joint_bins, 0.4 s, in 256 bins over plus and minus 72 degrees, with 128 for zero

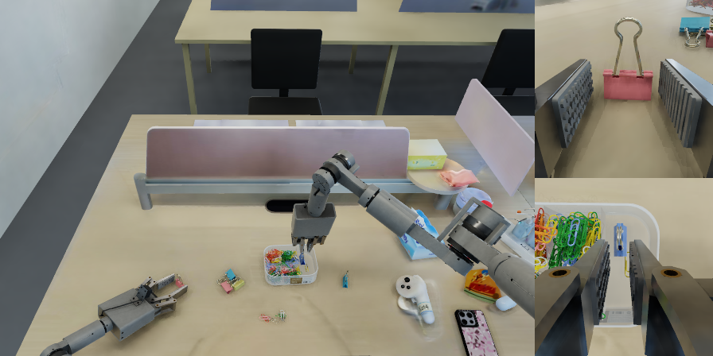R joints -27 85 58 -62 39 92 42, 593 -115 87, 25 2 -97, 6 -100 0, 13. L joints 80 78 -57 -84 -29 -1 0, 519 238 19, 71 -65 -28, -67 -74 0, 44. Camera -91 15 918, 76 -2 -65, -2 -100 1

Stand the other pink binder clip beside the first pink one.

128 128 128 128 128 128 128 45 133 126 126 121 128 130 128 145
